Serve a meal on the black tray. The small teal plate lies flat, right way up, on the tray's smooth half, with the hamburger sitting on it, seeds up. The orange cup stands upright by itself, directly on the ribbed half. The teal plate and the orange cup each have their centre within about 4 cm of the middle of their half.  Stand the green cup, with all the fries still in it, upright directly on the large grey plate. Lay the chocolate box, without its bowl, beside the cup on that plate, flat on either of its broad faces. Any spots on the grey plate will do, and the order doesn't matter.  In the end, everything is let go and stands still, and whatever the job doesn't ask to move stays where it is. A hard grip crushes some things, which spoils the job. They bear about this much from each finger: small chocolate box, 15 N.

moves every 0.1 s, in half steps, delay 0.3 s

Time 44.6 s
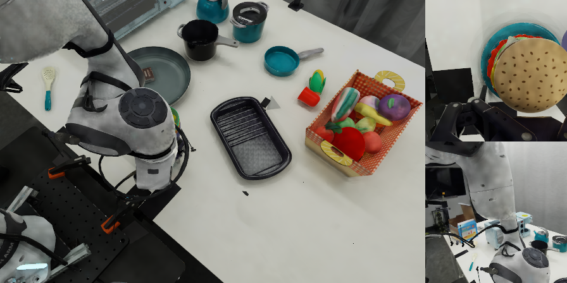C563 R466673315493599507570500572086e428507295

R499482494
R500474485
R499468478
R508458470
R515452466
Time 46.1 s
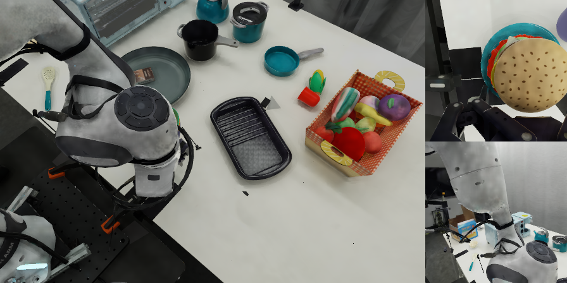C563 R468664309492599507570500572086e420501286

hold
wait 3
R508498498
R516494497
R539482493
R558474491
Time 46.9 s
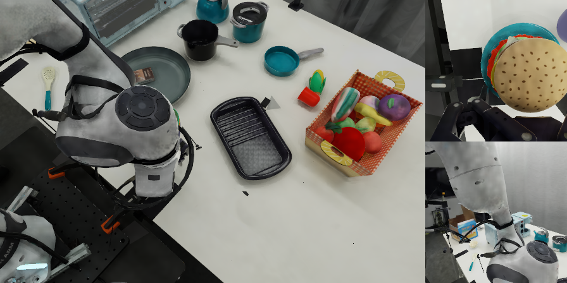C563 R468664309492599507570501572085e420501285

R590466500500486500490
R613464507500474500490
R636470528500452500490
R651480541500434500490
R651500551498420501490
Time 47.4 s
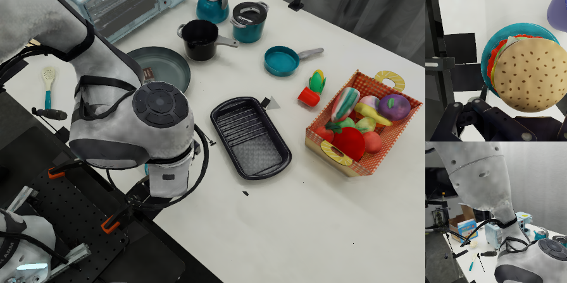C563 R477660308492599506567501574085e421500284

R648518558496412502490
R644532564496408502490
R640540570497406503490
R642546574497406503490
R643550577497408503490
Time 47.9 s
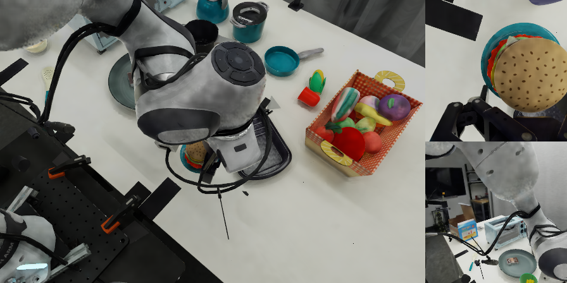C563 R504651316491600503525500597085e429505288

R634564571499418503490
R621576567500430504490
R590578551502452504490
R563576537503468505490
R538560524503482505490
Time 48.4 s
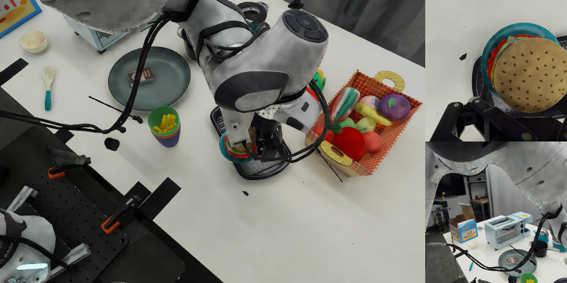C563 R526655327492600495473502596085e442516296

R522542519503488503490
R513528518503492503490
R508520518503492503490
R506518517503492503490
R503520516503494503490
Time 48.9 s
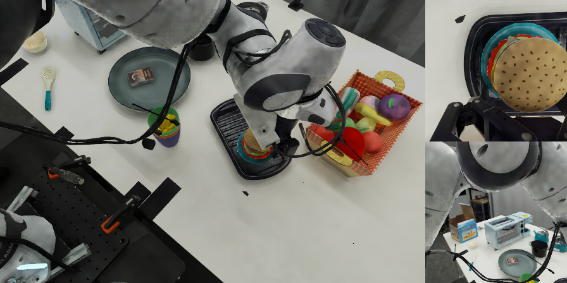C563 R534662330492599494463503593085e450525300

R503520512503496503490
R502516508
R502510504
R502502504
hold
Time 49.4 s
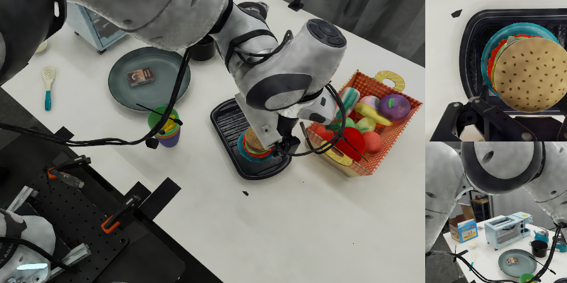C563 R534664331491599495460501592085e451527300

R499496503
R496496502
R496498502
R496498500
R496498500
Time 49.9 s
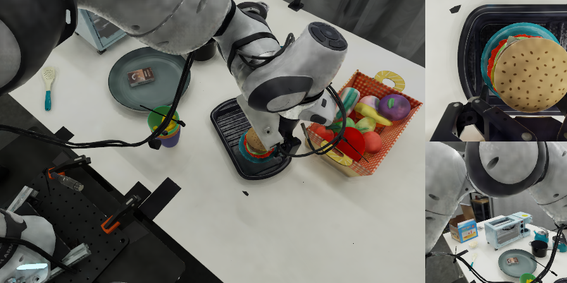C563 R535665332491599495460501592085e452528300

R496498500
R496498500
R496498500
R496498500
R500500500
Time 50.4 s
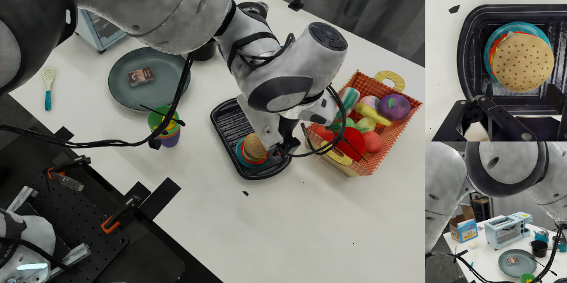C563 R535665332491599495460501592075e452528300

hold
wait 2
R503486501500500500514
R503470501500500500514
R505444502500500500511
R505420502
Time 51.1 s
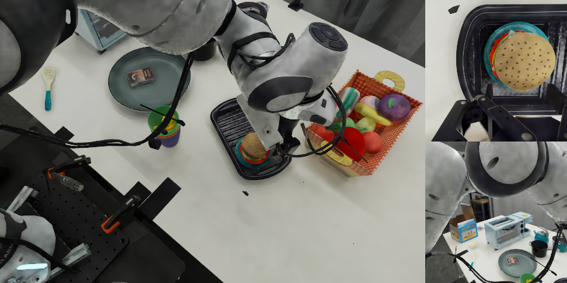C563 R535664332490599495460500592077e452527300

R489414501499498498500
R469418499497494499500
R420428499496486500500
R375434500496478500500
R337438500493472499500
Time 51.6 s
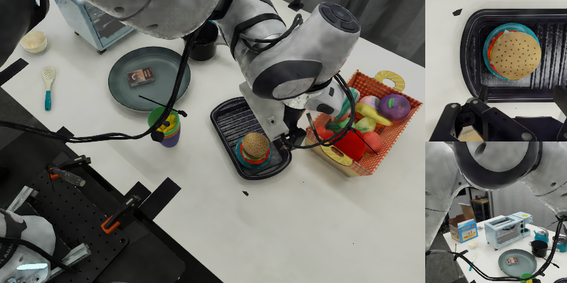C563 R535653334490599497460499592089e447522298

R316436501493468499500
R307436501494468496500
R306436499497468495500
R313444496497470495500
R321452494498472492500
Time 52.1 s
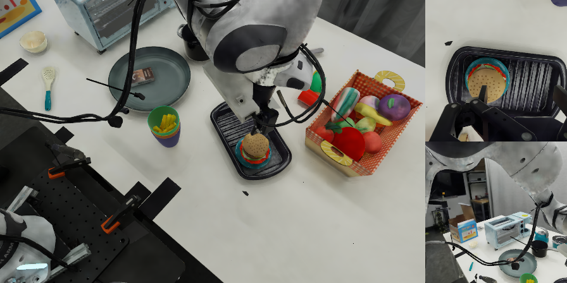C563 R509642338487599493446499584089e433509293

R346470491498478492500
R371486491499486489500
R413500492499492489500
R443508491499498489500
R477508493499500489500
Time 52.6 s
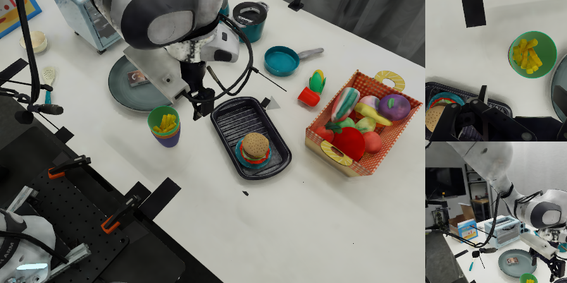C563 R476634340486598490432497573089e414499284

R497506495499502489500
R507504497499502489500
R511502499499502489500
R511502499500502491500
R511502499500502491500
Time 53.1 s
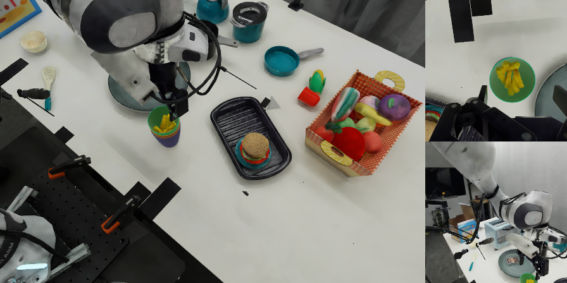C563 R467635339486599490430498571089e409497280

R506500499500502491500
hold
hold
hold
hold
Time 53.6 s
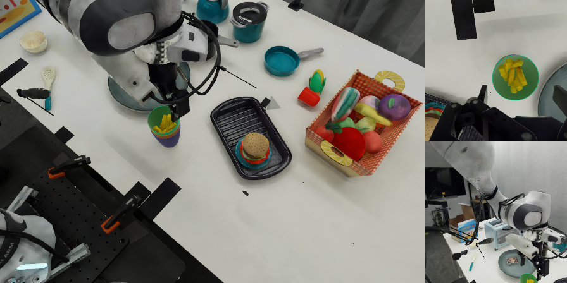C563 R469635339491599490431501572089e408497280

R499514498
R499526498
R496544495
R496558495
R497558497
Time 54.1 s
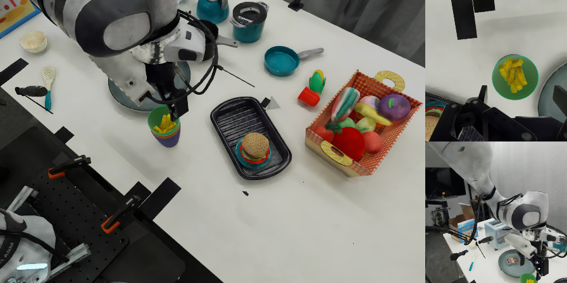C563 R468635339492599491431501572089e408497280

R500550500
R502536504
R504522505
R504514505
R504512505
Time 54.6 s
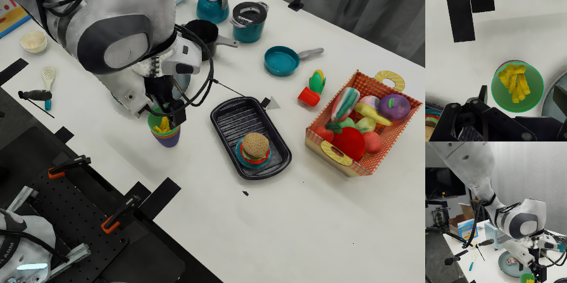C563 R467643337492599491431501572089e410497282

R504510505
R504510505
R503522503
R503534503
R503530503499500503460
R503520503499500503460
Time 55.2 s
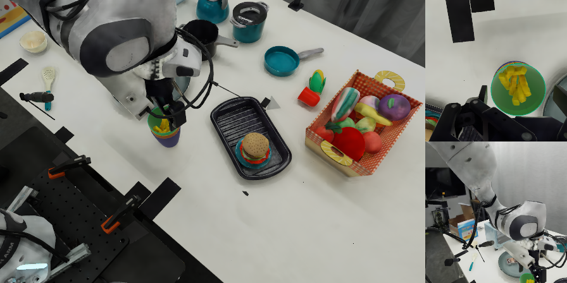C563 R467644337492599490431501572089e411498283

R503510503499500503460
R504502505501500502460
R503502503501500502460
R503502503501500502460
R503502503
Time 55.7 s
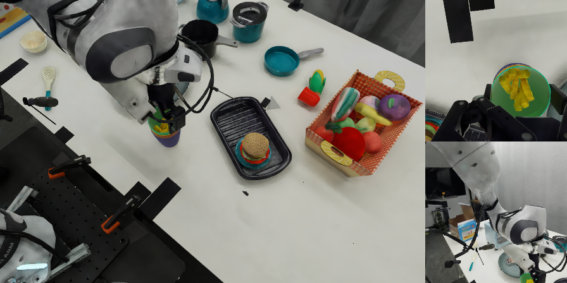C563 R467647337491599490431501572077e413499285

R503502503
hold
hold
R498488501
R497472499
R497434499
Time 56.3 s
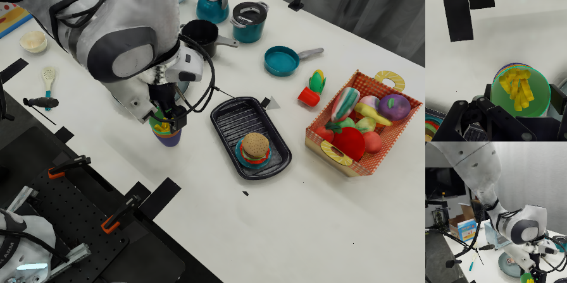C563 R467647338491599490431501572077e413499285

R495396498
R492376502
R488372503500496500490
R473402537500488500490
R461436569500480500490
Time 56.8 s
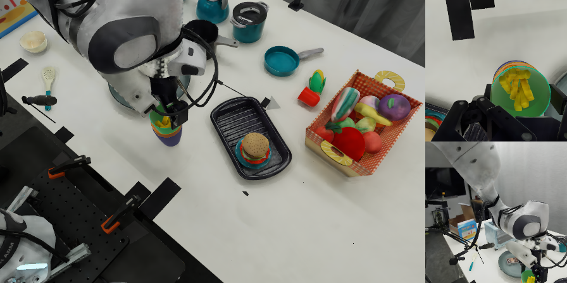C563 R468642339490599490431501572077e412498284

R446482613500470500490
R439516640498464501490
R440548653496464502490
R450570655496466502490
R469582629498476501490
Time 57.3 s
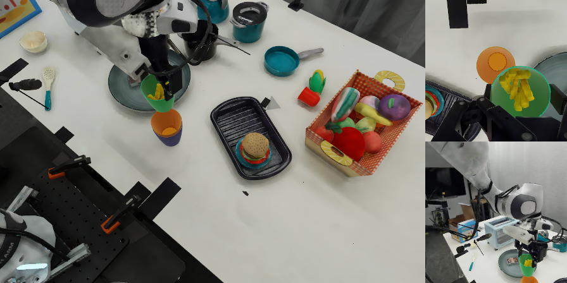C563 R463629353493599490422501563077e407498283

R485586602497482499490
R501570564497490497490
R509550540497494495490
R513520523499498494490
R510500513501500493490
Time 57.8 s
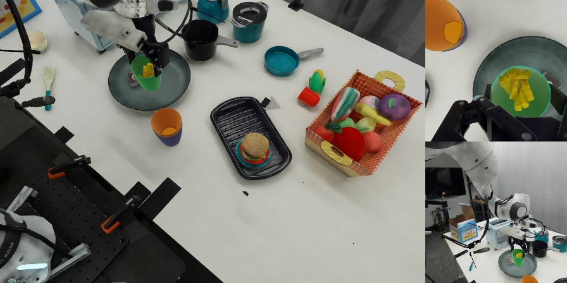C563 R454642374492599488413499549077e415503298

R508486507501500493490
R506482504501500493490
R505482502501500493490
R505482502499500494490
R503484501
